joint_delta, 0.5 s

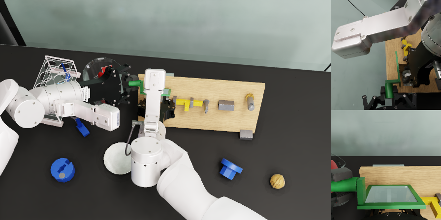R joints 69 -3 -97 -47 102 3 -48, 663 50 92, 84 3 -54, 4 -100 0, 23. L joints -58 29 53 -52 6 -26 -37, 656 108 174, 53 -74 -42, -64 -3 -76, 16. Camera 192 -28 1007, 44 6 -90, 13 -99 0

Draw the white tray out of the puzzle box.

R492479511541492507519477 L500500500500500500500497
